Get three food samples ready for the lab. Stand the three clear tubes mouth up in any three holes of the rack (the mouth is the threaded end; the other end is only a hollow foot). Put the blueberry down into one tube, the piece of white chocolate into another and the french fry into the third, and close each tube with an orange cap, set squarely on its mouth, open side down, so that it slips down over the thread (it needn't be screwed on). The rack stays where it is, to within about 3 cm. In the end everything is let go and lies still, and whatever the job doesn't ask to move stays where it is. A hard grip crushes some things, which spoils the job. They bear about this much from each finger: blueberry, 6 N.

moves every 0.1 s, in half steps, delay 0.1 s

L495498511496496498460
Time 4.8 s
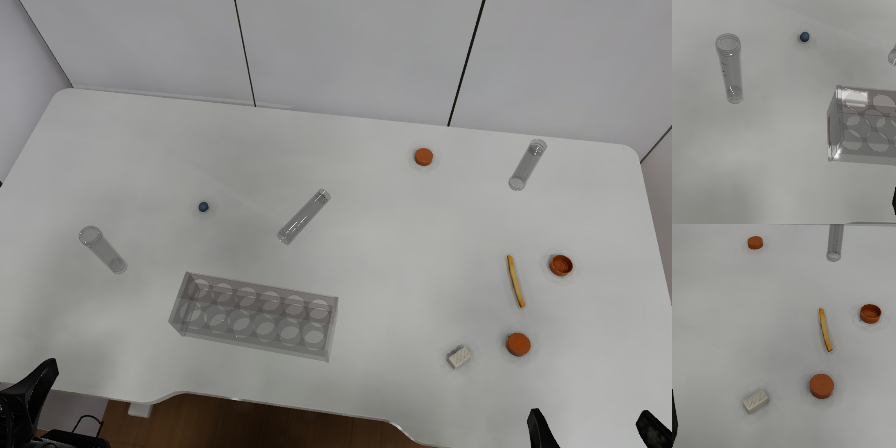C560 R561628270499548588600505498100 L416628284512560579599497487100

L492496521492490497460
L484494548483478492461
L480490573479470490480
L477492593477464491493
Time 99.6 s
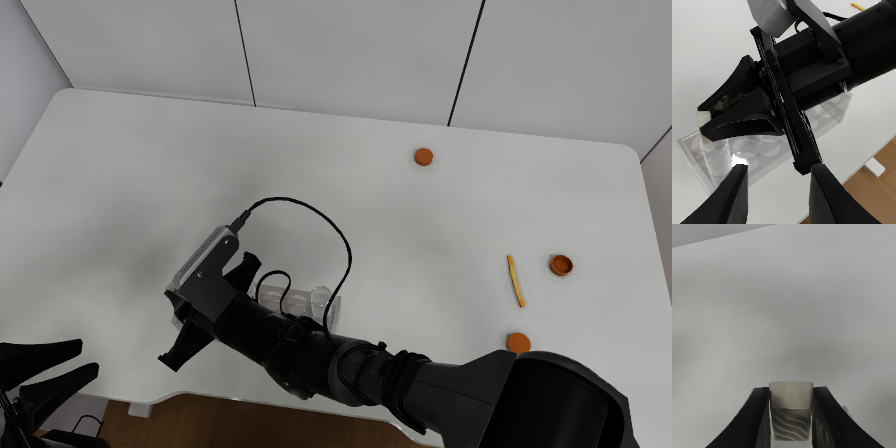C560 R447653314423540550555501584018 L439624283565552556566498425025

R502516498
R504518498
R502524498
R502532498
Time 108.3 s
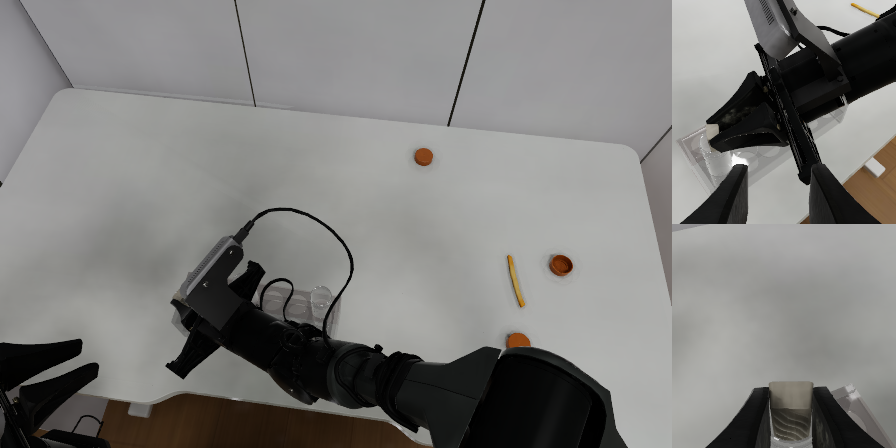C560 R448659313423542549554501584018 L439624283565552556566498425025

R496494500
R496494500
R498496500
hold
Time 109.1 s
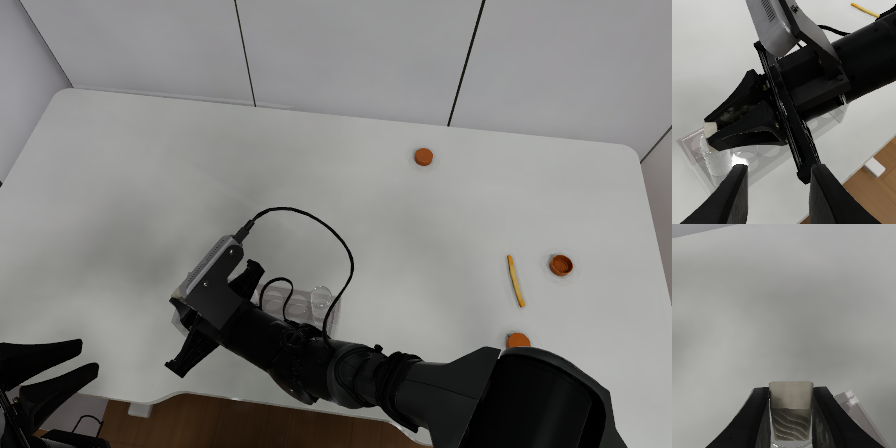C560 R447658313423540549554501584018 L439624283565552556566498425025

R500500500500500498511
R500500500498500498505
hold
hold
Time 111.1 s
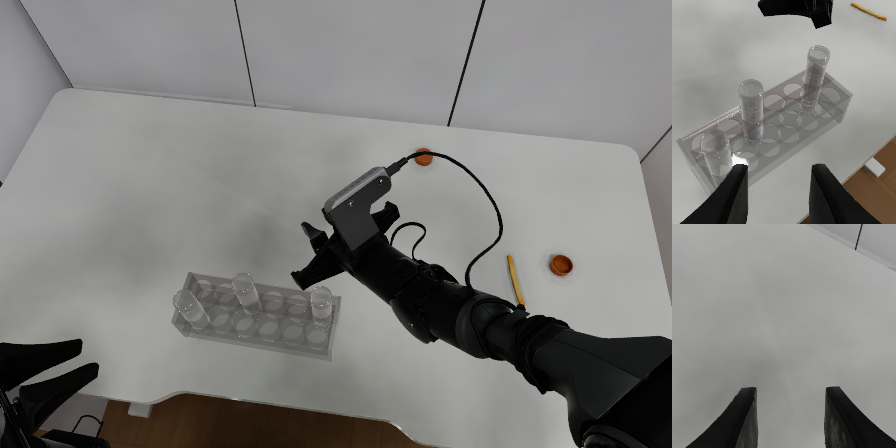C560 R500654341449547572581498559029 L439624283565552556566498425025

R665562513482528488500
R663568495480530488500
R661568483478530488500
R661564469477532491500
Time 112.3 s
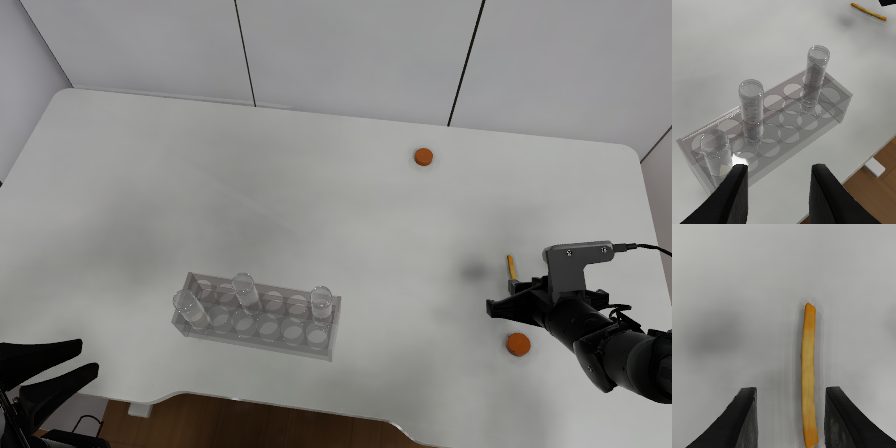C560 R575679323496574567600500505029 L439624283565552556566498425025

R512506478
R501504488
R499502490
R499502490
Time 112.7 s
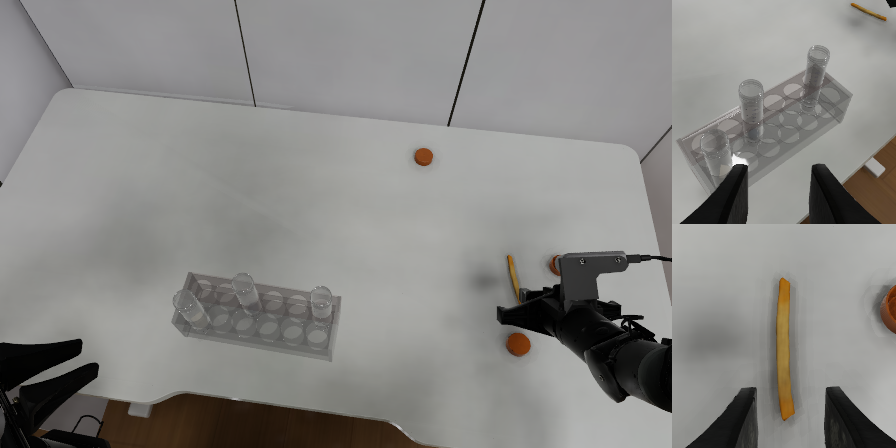C560 R576679322497575566600501504029 L439624283565552556566498425025

R499502490
R499504492
R499502494
hold
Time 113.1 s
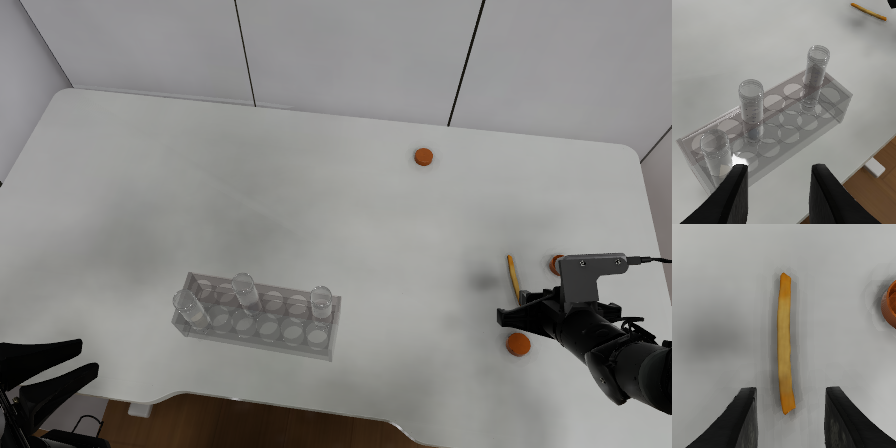C560 R576679321497576565600501504029 L439624283565552556566498425025

hold
hold
hold
R498508502
R499514506
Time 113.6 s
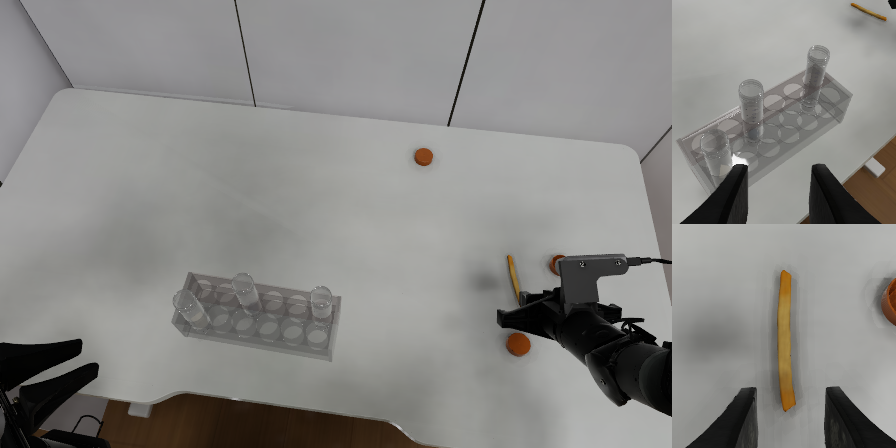C560 R576679320497576565600500504029 L439624283565552556566498425025

R497528512
R496542517
R495550523504500502500
R495550527
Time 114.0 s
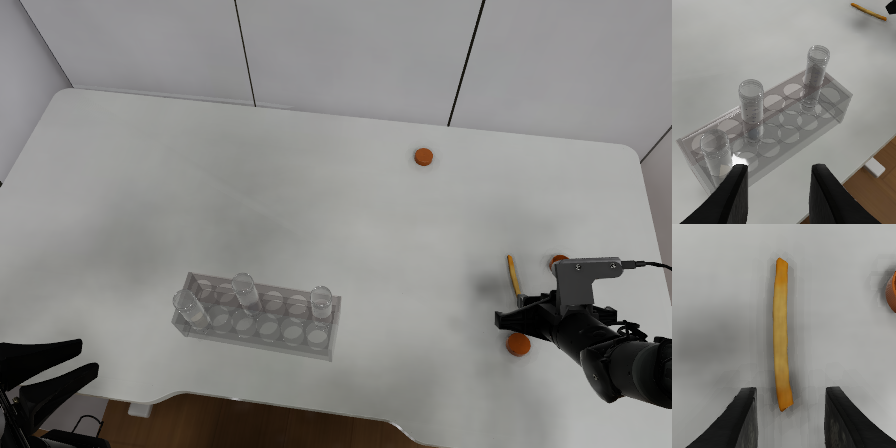C560 R576685321497577564600501503029 L439624283565552556566498425025

R497538525
R498526520
R500512518
R500504516
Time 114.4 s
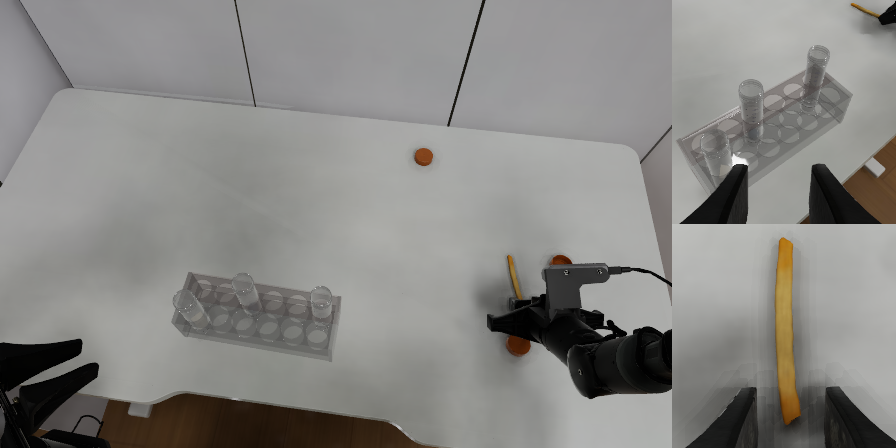C560 R576691322497576565600501503029 L439624283565552556566498425025

R500500516
R500500514
R498502514
R497502510
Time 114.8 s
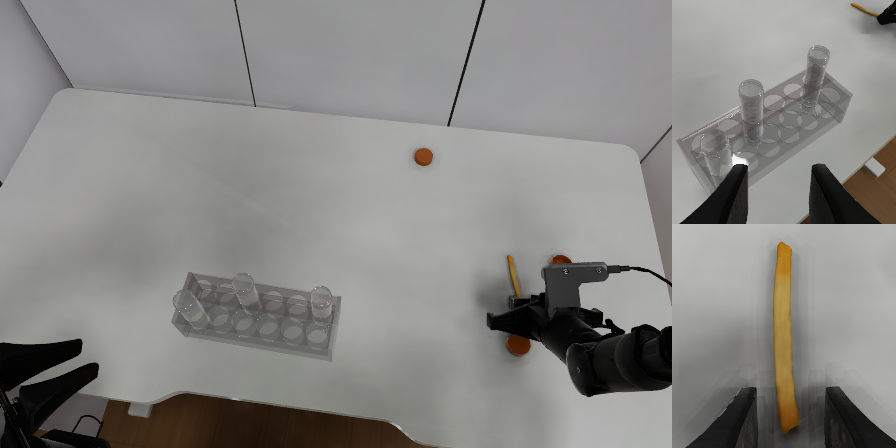C560 R576691324497576566600501503029 L439624283565552556566498425025

R499500506
hold
hold
hold
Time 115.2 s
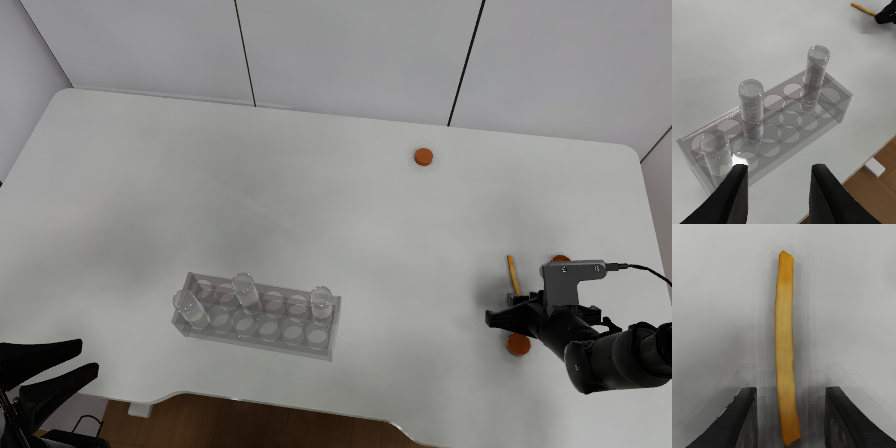C560 R576691324497575566600501503029 L439624283565552556566498425025

hold
R500500500500500500478
R500500500500500500478
R500500500500500500490
hold
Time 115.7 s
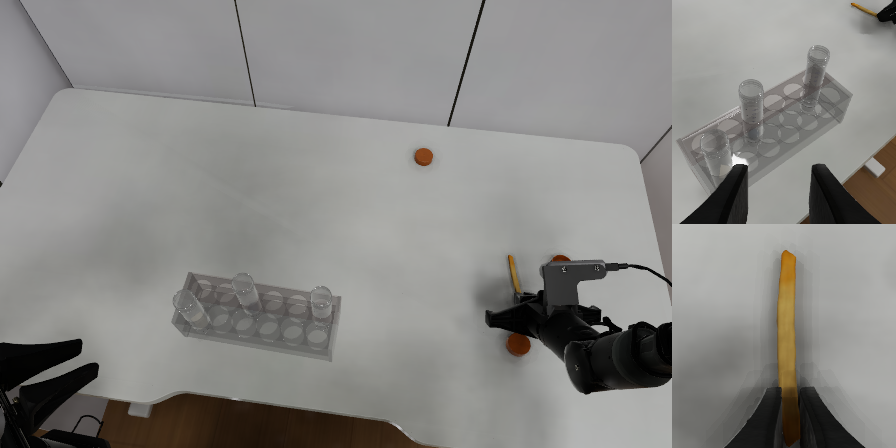C560 R576691324497575566600501503007 L439624283565552556566498425025

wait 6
R500490500
R498478500
R500458504498510504500
R503442510497518508500
R501436522495544525500
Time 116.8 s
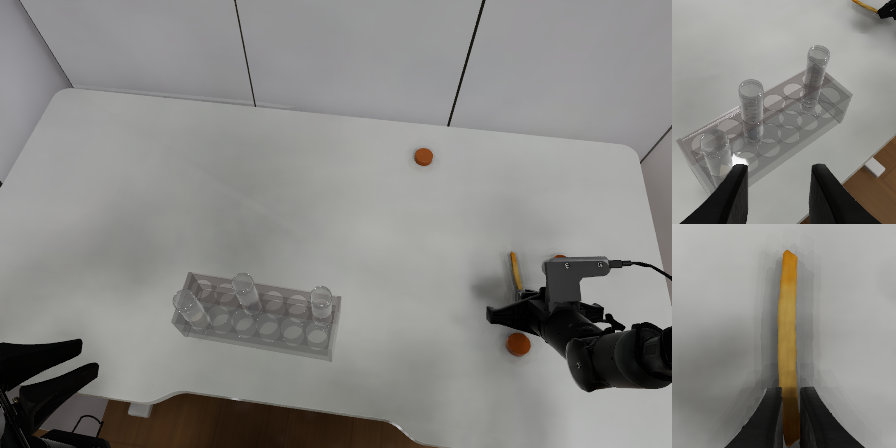C560 R576686326499575566600503499007 L439624283565552556566498425025

R496438533493568539500
R471446528485586558500
R450452520480596573500
R416446518482592585500
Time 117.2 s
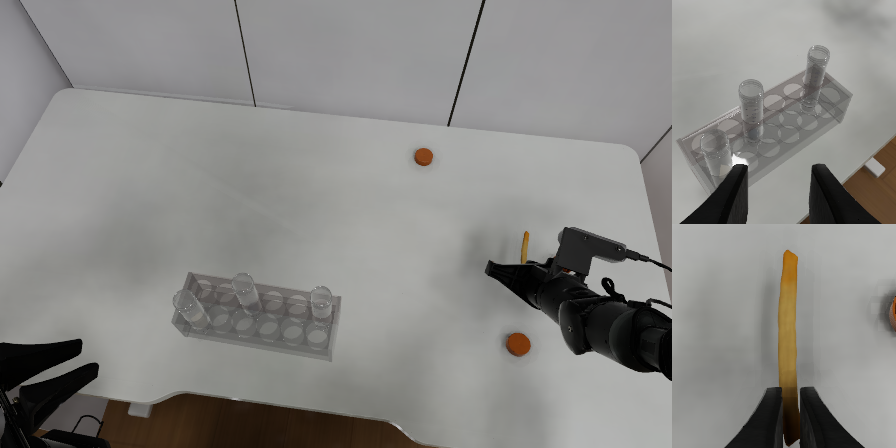C560 R572677332505580560587526459007 L439624283565552556566498425025

R390434523487586590500
R367426514485574590500
R353424501479566593500
R347424482472552588500
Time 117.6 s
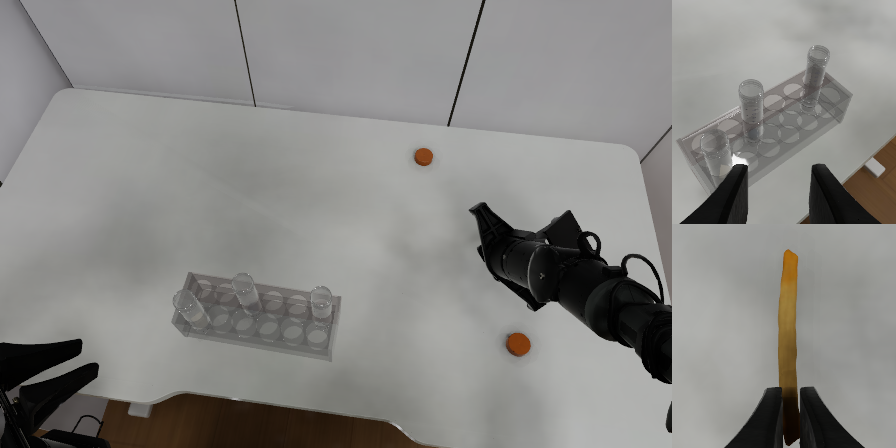C560 R551667336490583554540553425007 L439624283565552556566498425025

R344424472468542586500
R344418462465532581500
R347414454463526577500
R352410441458518573500
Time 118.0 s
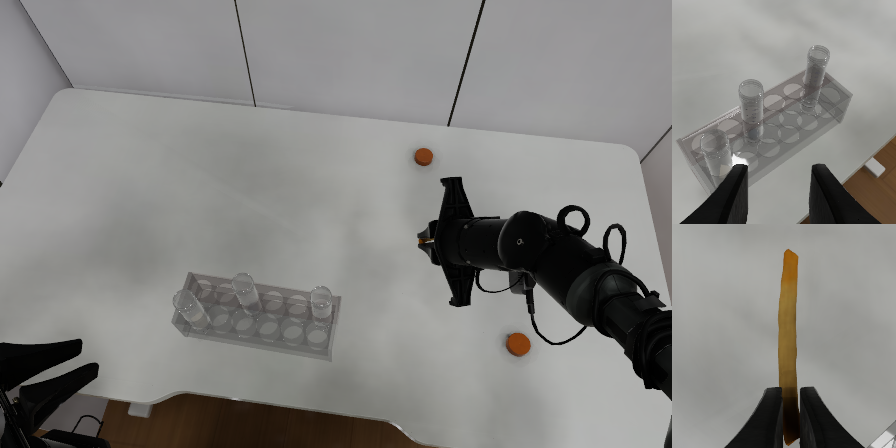C560 R525654332463582544498547412007 L439624283565552556566498425025

R355408433456514570500
R366422419451508564500
R377434410447504559500
R408456418451500544500
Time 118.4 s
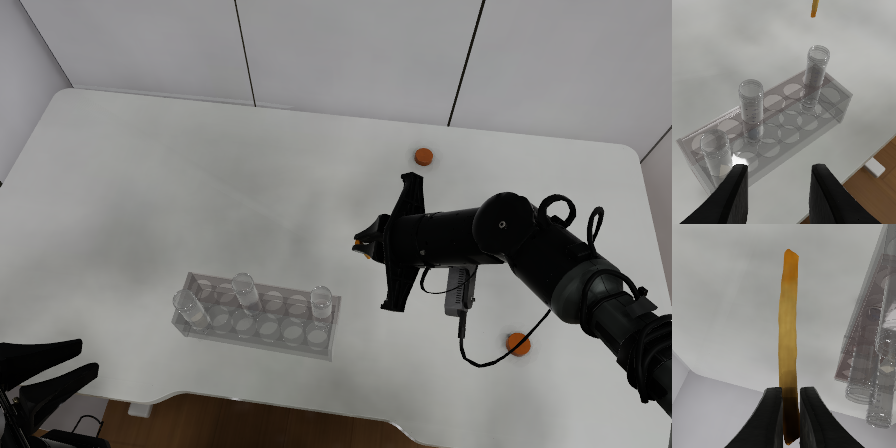C560 R503643322438573529478520404007 L439624283565552556566498425025

R433470429457498531500
R465482456474498517500
R485490476487500510500
R494494487493500505500
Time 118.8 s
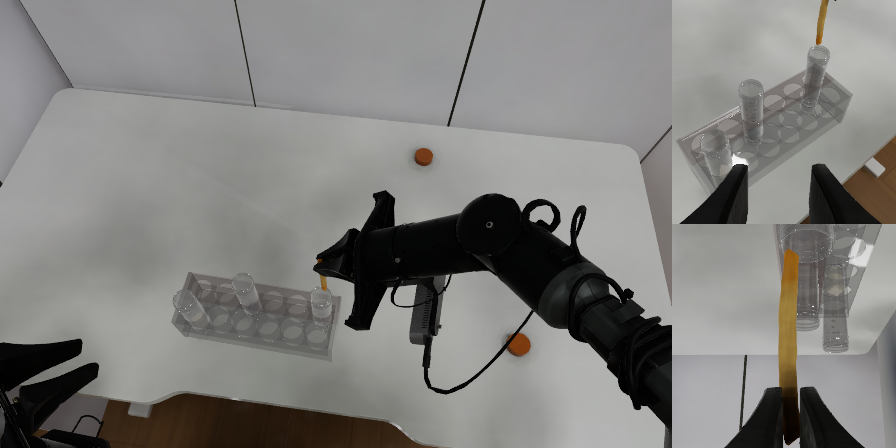C560 R495639315429568518477502403007 L439624283565552556566498425025

R497496488494498503500
R499496488
R499496488
R499496490
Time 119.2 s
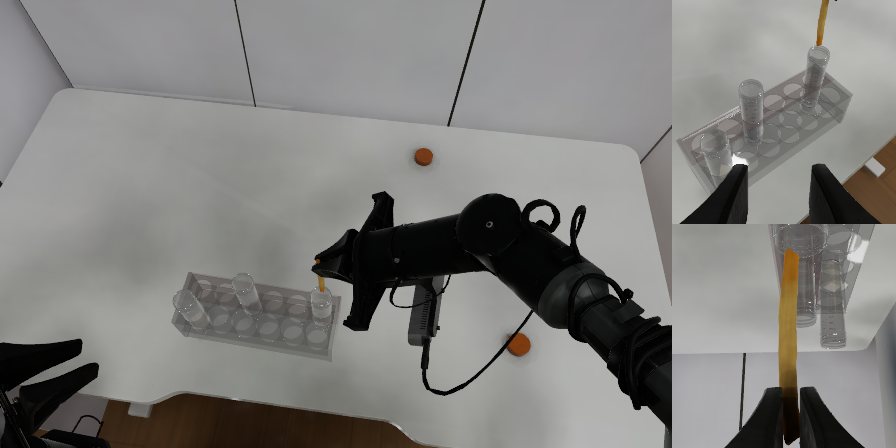C560 R494639314429568517477500403007 L439624283565552556566498425025

R499496494
R500496498
hold
hold
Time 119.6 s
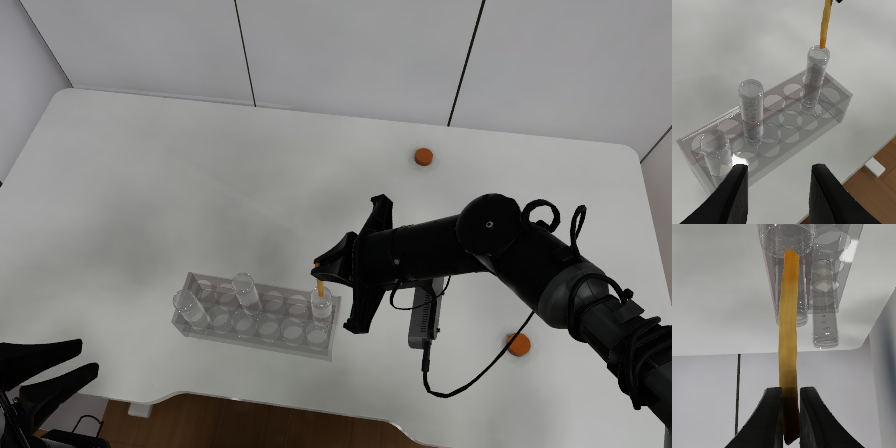C560 R494639313428568516477499403007 L439624283565552556566498425025

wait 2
R500502504504502502500
R503508508506504503500
R503516508506504503500
R502526504
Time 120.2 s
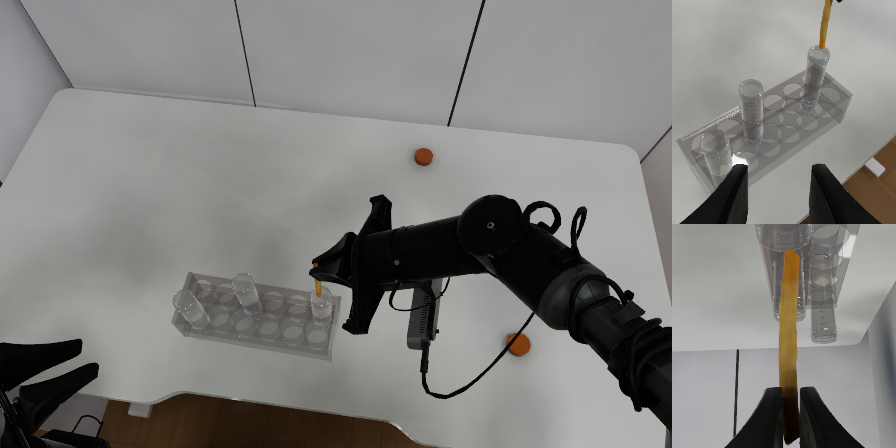C560 R494639313427566516477499403007 L439624283565552556566498425025

R504532504
R504538504
R504554504
R505570505
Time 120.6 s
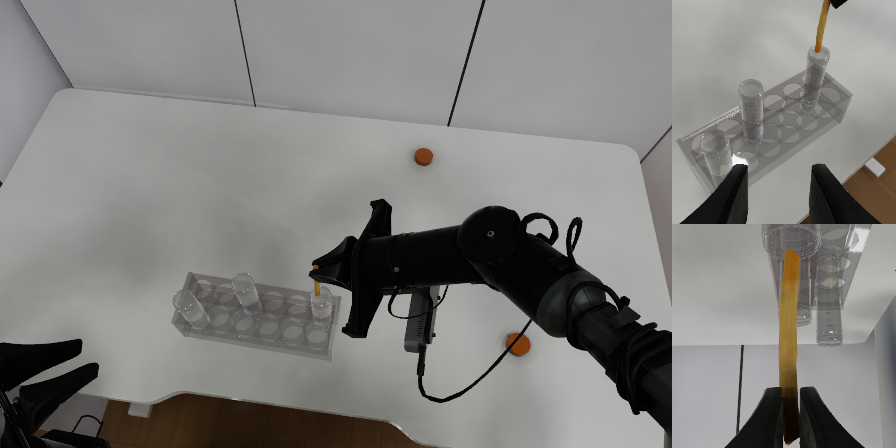C560 R493642314426565519477502403007 L439624283565552556566498425025

R506582503
R506584503500500496500
R506572499
R504560498498498496500
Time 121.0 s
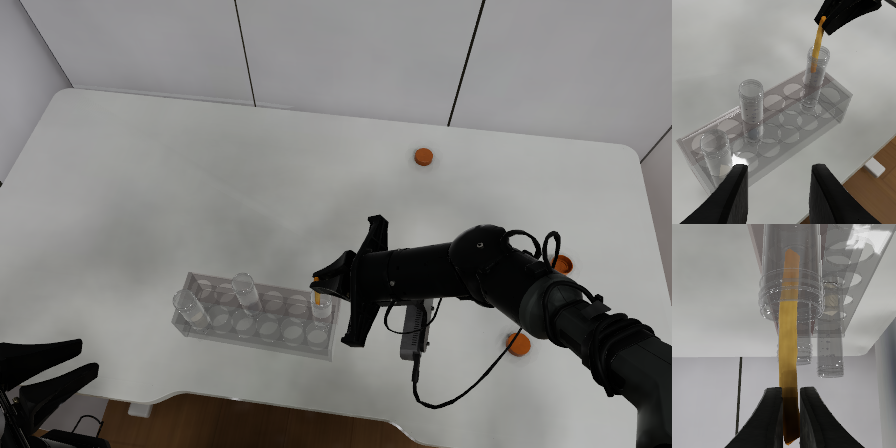C560 R493652314426565518477502403007 L439624283565552556566498425025

R504542498
R506530497
R508524497
R508522497
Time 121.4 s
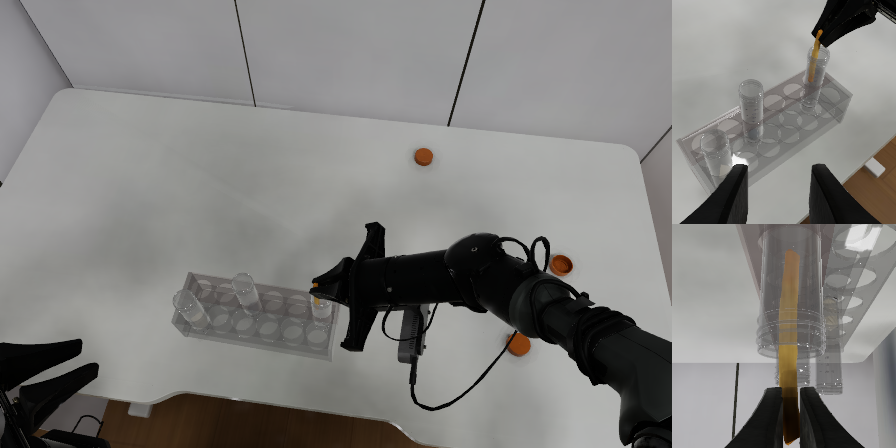C560 R493655314426565518478502402007 L439624283565552556566498425025

R508522497
R507522495
R506518497
R504510500
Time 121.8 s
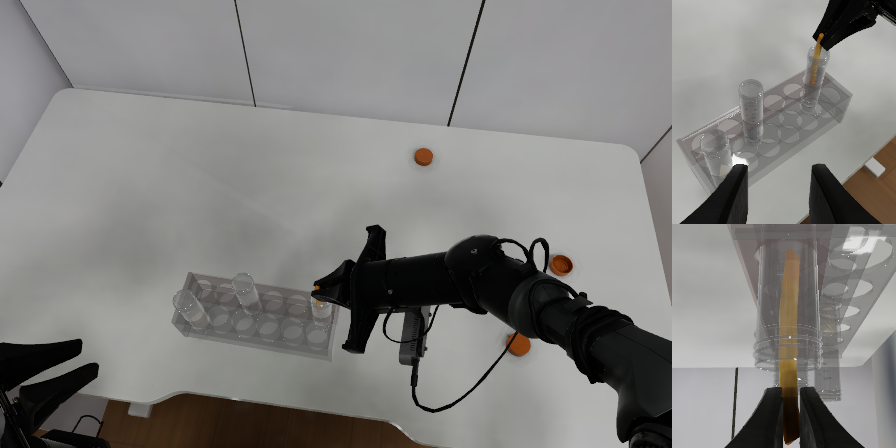C560 R494657313427566517478501402007 L439624283565552556566498425025

R502504502
hold
hold
hold
R500500500500500500540
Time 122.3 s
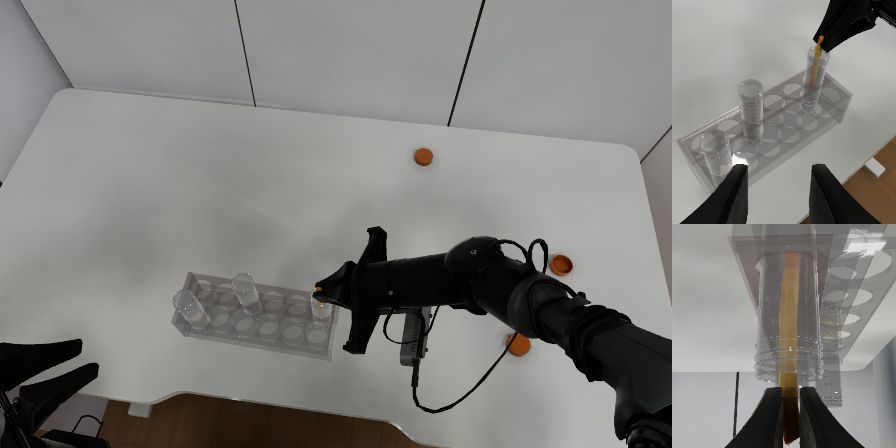C560 R494657313427566517478501402007 L439624283565552556566498425025

R500500500500500500540
R500500500500500500532
R500500498500500500512
hold
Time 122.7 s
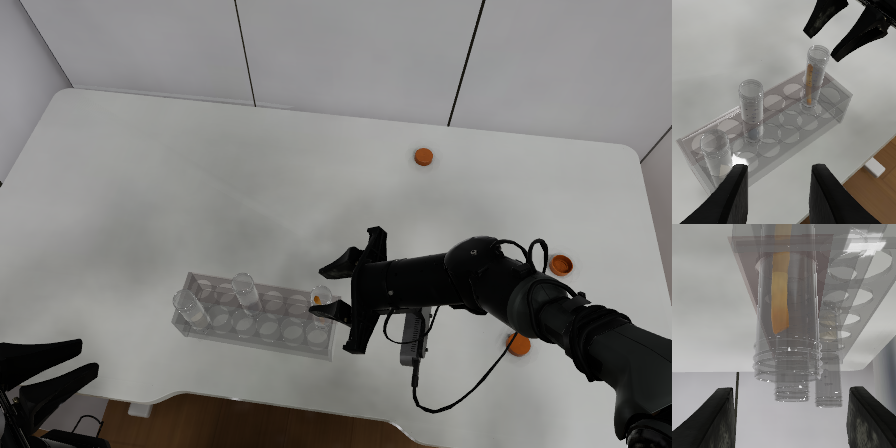C560 R494657313427566517478501403051 L439624283565552556566498425025

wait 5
R504490500
R510480499
R534478494505496493500
R553478488508490485500
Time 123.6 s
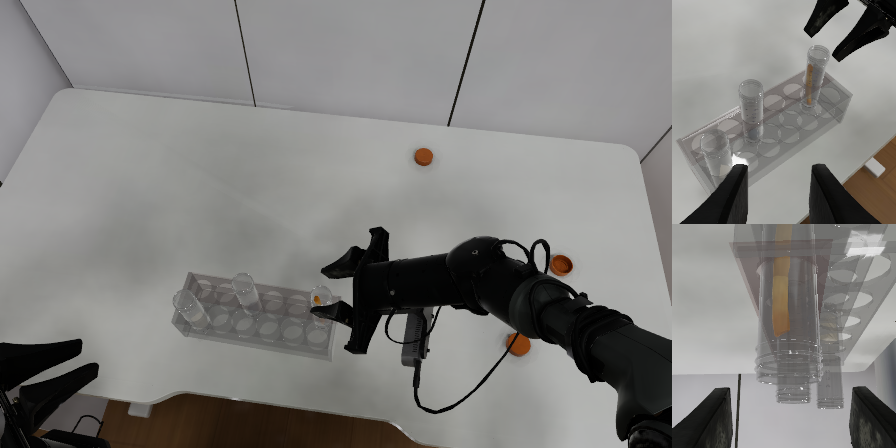C560 R496657313428567518477501403051 L439624283565552556566498425025

R584510482516478466500
R610544475520468449500
R634568474523458437500
R646576475524452431500
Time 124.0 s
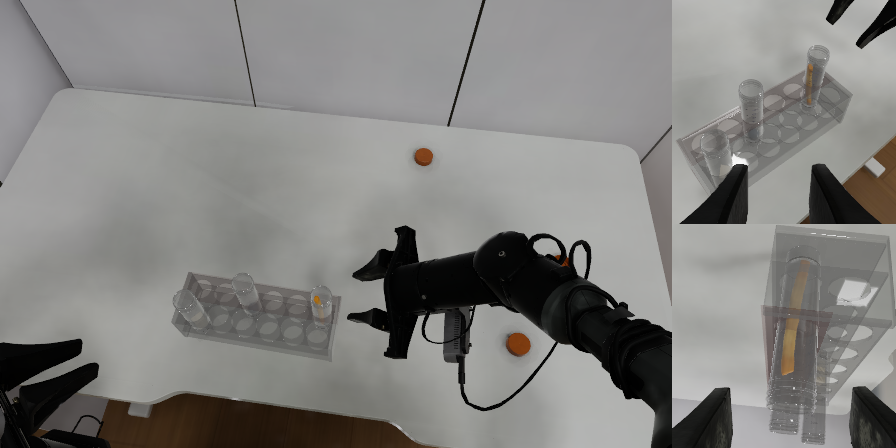C560 R512662311443580515493514401051 L439624283565552556566498425025

R657570479524448429500
R663562483522444427500
R670548486520440427500
R672538488518438427500
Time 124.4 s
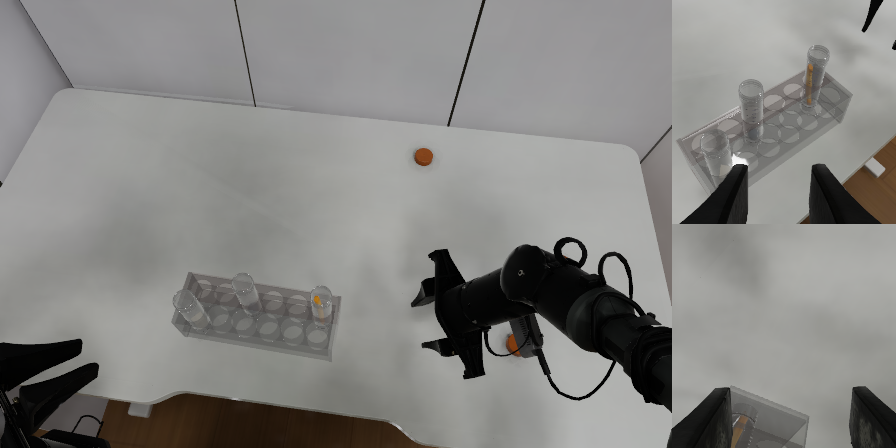C560 R537674306473596510530518406051 L439624283565552556566498425025

R670524488514436430500
R664516491510434432500
R629504497508446445500
R597498501505456457500
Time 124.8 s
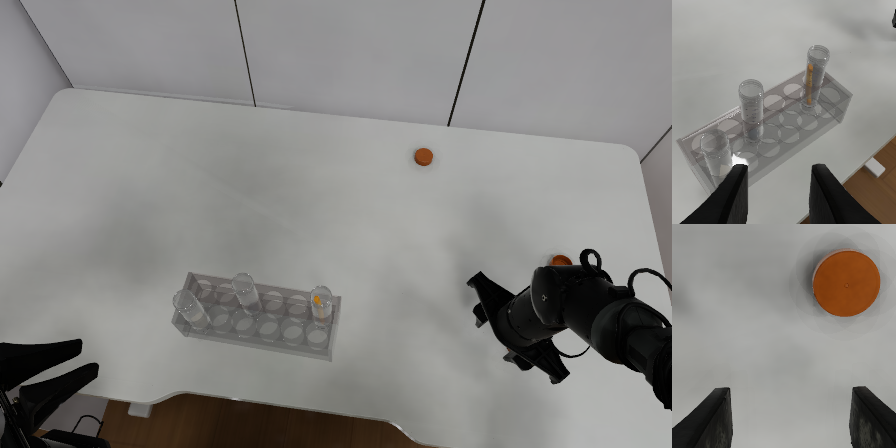C560 R564678303505599511564505423051 L439624283565552556566498425025

R555494504505474475500
R527492505505486487500
R511492507504494496500
R507492507
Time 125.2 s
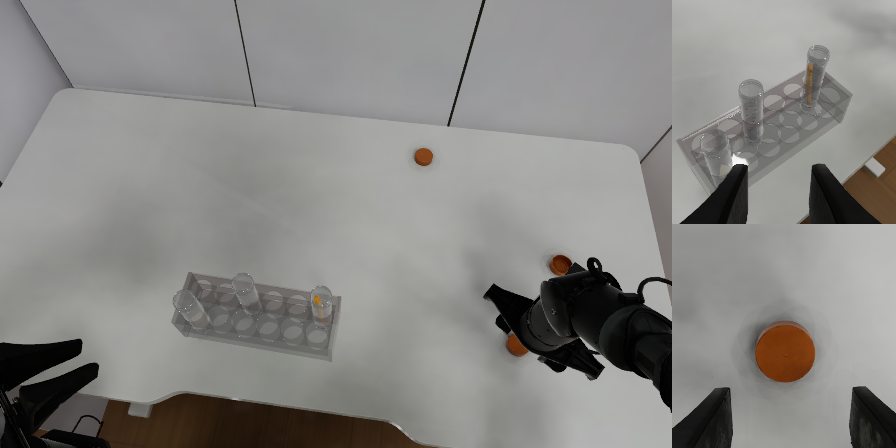C560 R570679302513598512572499430051 L439624283565552556566498425025

R507492507
R505492507
R505492505
R503494506
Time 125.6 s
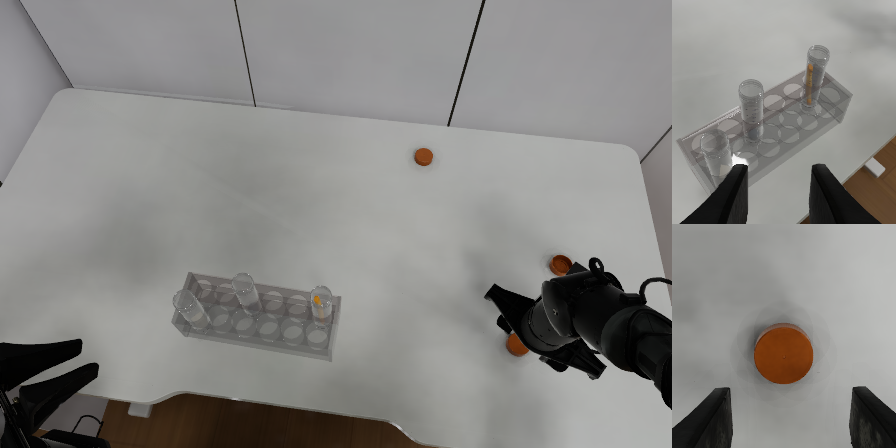C560 R570678303513598513572499431051 L439624283565552556566498425025

R503496506
R500498504
R500498504
R500498504
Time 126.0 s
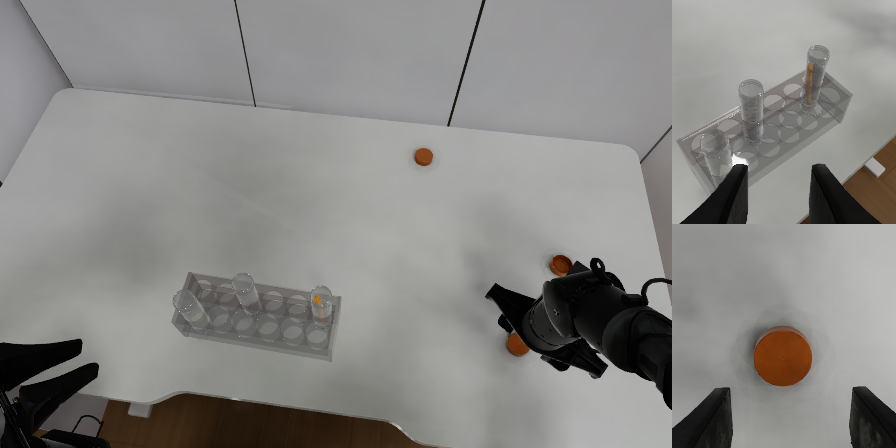C560 R570678303513598513573499431051 L439624283565552556566498425025

hold
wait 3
R500508500
R500516502
R502534504
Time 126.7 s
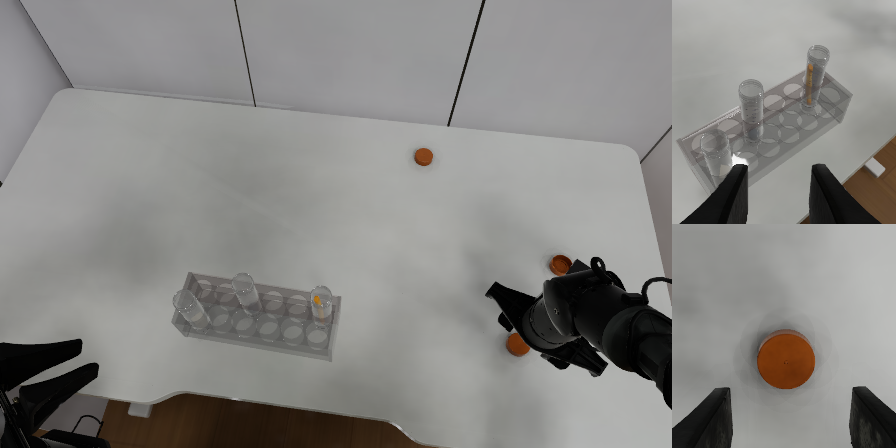C560 R570678304513598515573500432051 L439624283565552556566498425025

R502552502
R502566496
R501570494
R501558492
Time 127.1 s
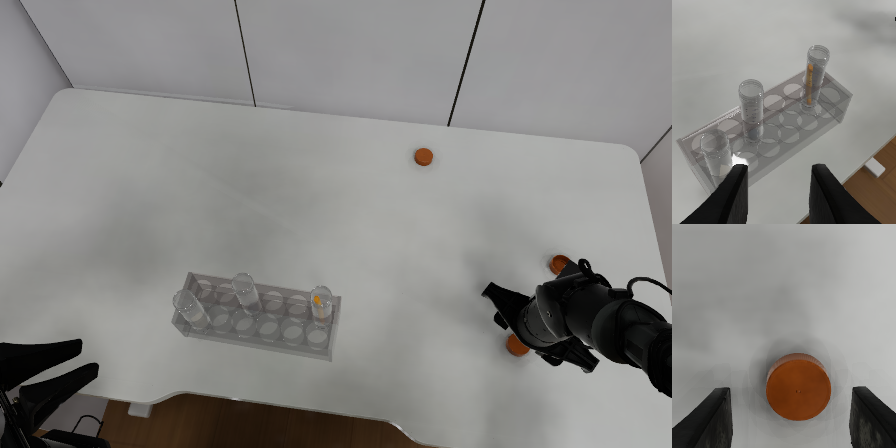C560 R571685306514598516573501432051 L439624283565552556566498425025

R501546490
R501530488
R500520484
R500516484
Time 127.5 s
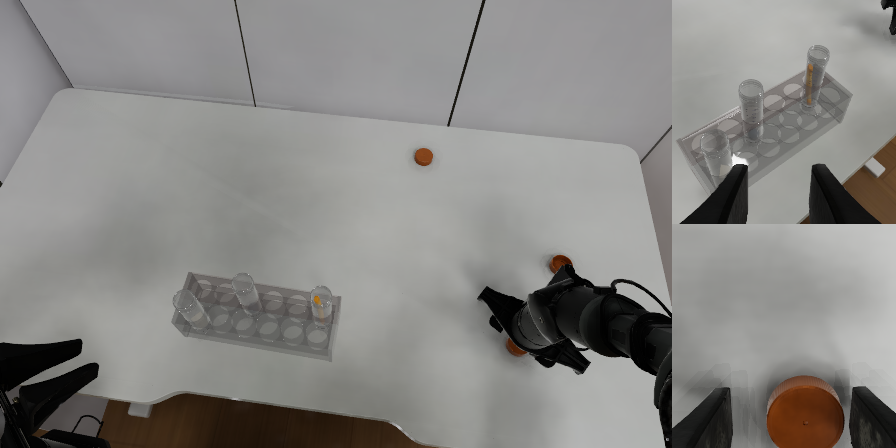C560 R571689307514598517574501432051 L439624283565552556566498425025

R498514482494502501500
R498514482494502501500
R500514482494502501500
R498512486
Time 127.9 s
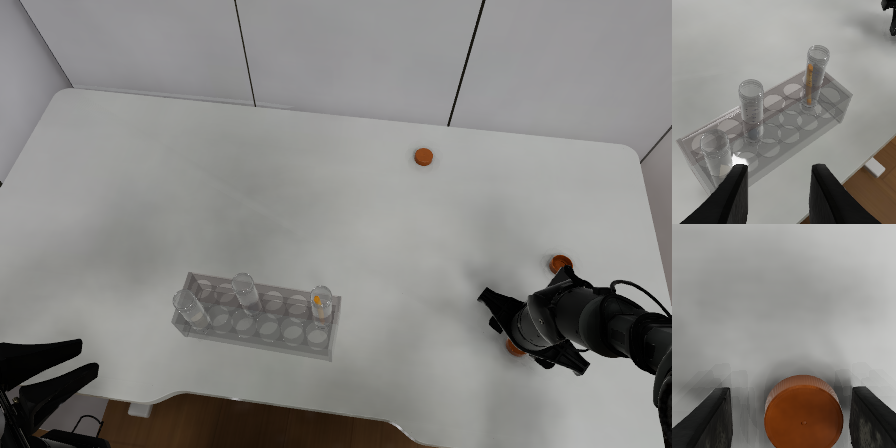C560 R571690306514598515573501432051 L439624283565552556566498425025

R499506492
R500502496
hold
hold
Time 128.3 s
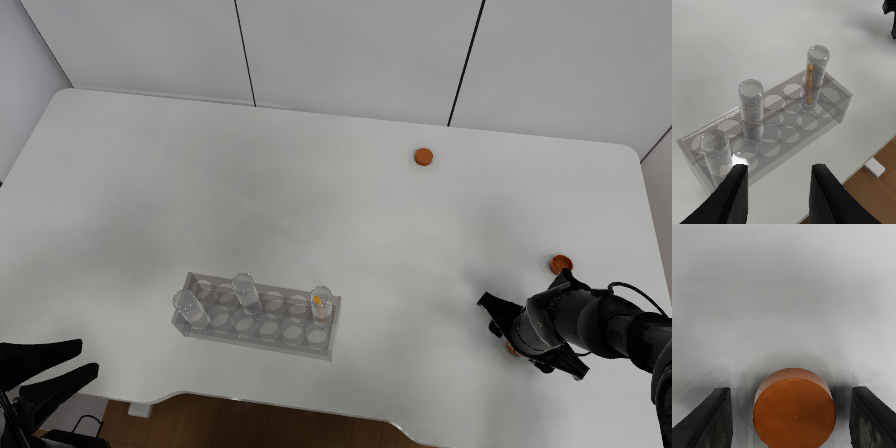C560 R571691305514598514573500431051 L439624283565552556566498425025

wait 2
R500500500500500500477
R500500500500500500477
R500500500500500500488
R500500500500500500494
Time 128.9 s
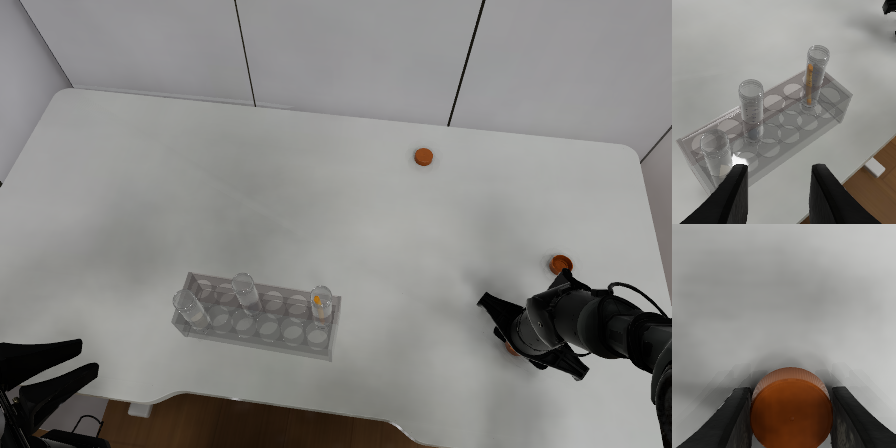C560 R571691305514598514573500431034 L439624283565552556566498425025

R500500500500500500494
R500500500500500500495
R500500500500500500505
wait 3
R500490500
R500480500
R487458508502492500500
R474438517506482501500
R434432536514456502500
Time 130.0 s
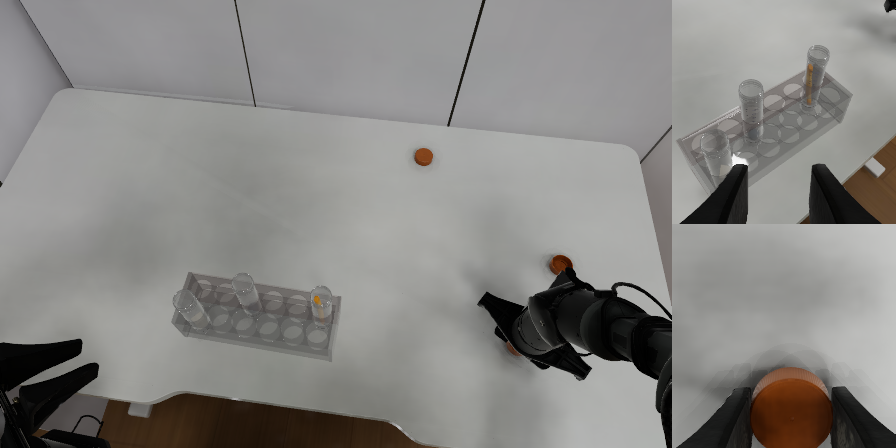C560 R570687305513598515575500434034 L439624283565552556566498425025

R397434550518432502500
R365438552525414503500
R347438550529404503500
R335436538533402504500
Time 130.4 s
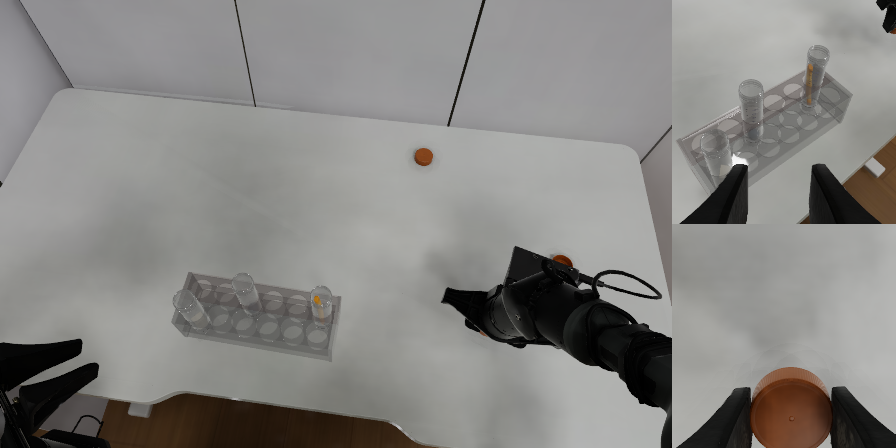C560 R551679311502596527596505473034 L439624283565552556566498425025

R330432528535402504500
R330428512537406506500
R331424500539408505500
R337424485539412507500
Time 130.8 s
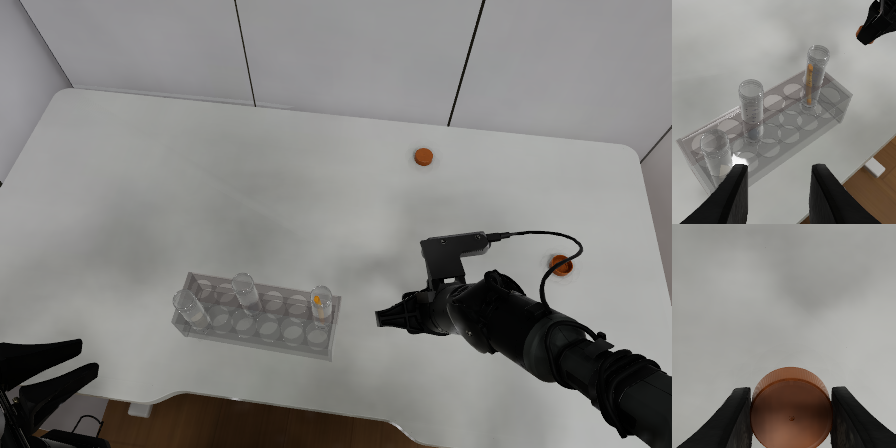C560 R525671313482591538595507529034 L439624283565552556566498425025

R346422474539416507500
R378432476531436508500
R409442481525454509500
R447458492517476508500
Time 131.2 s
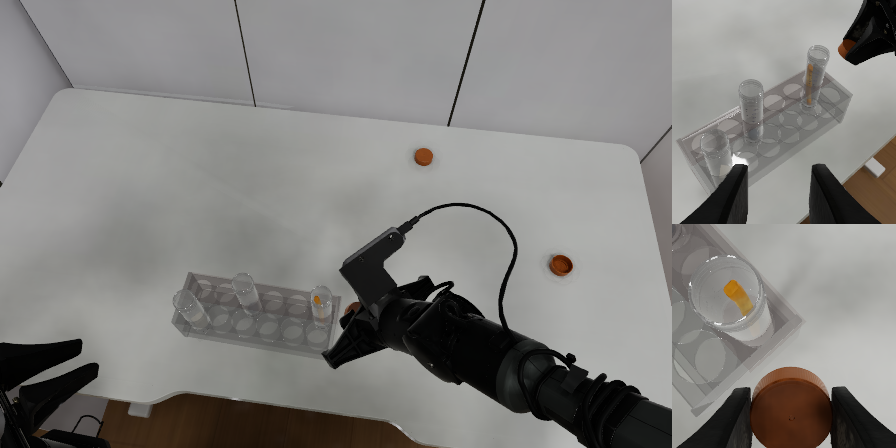C560 R505664308464585540576501566034 L439624283565552556566498425025

R470468502511490507500
R483472506507496507500
R487474510507498507500
R487474510507498505500
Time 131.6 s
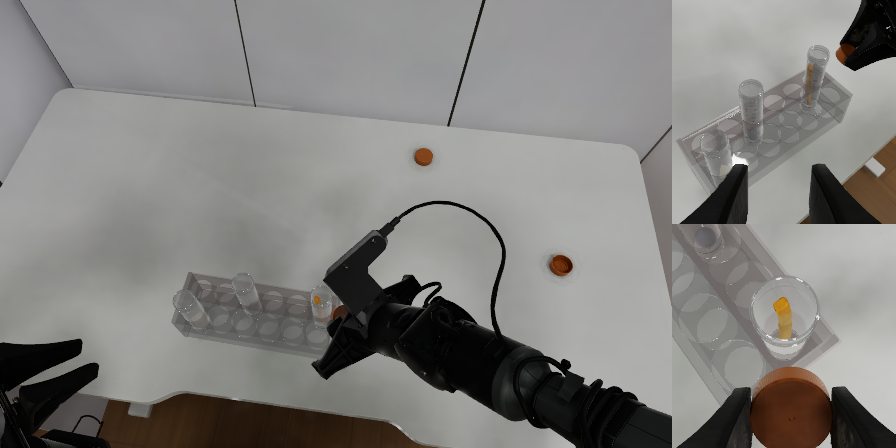C560 R503663307462584540572500569034 L439624283565552556566498425025

R487474510507500507500
R489478507505500505500
R495486505
R496494502
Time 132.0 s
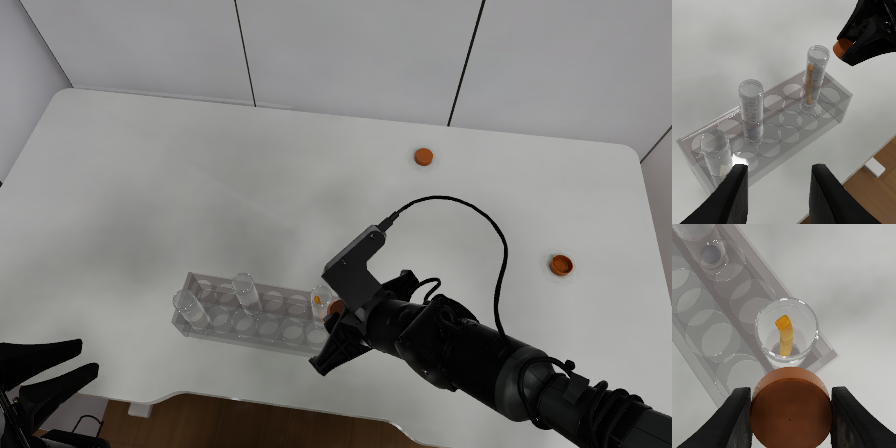C560 R501660308460582542572500569034 L439624283565552556566498425025

hold
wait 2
R495500505500500502500
R487500512502500504500
R482504518
